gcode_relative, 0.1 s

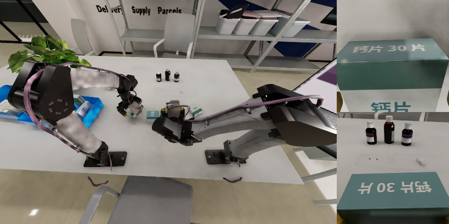R 224 -37 135, 98 -1 -21, 0 -100 6, 64. L 299 229 33, 6 6 -100, -79 62 -1, 93. Camera -89 -3 547, 58 -2 -82, -2 -100 1

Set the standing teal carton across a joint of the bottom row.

T1 G91 G1 X0.0 Y0.0 Z0.0 A0.0 B0.0 C0.0 S56.3
T2 G91 G1 X0.0 Y-0.5 Z0.0 A0.0 B0.0 C0.0 S93.6
